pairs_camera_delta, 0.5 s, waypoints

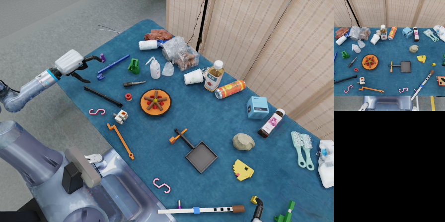R 235 305 562, 3 -24 97, 47 -85 -22, 96, tips -13 77 138, -21 156 144, -24 79 88, -41 80 79, -57 83 66. L -322 -173 840, 65 28 71, 55 -82 -18, 96, tips 5 77 142, 17 159 149, 19 78 80, 37 82 73, 54 83 64. Camera 850, 0 -46 -89

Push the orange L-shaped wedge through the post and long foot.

R: position x=-29 y=-25 z=+33 rotation rx=-4.9 ry=-0.1 rz=-9.5 grip=-13 thumb thumb_x=+0 thumb_y=+2 thumb_z=-1 index index_x=+0 index_y=-4 index_z=+1 | L: position x=+3 y=+16 z=+19 rotation rx=-0.3 ry=-10.7 rz=+0.5 grip=-21 thumb thumb_x=-1 thumb_y=+4 thumb_z=-3 index index_x=+1 index_y=-9 index_z=+2
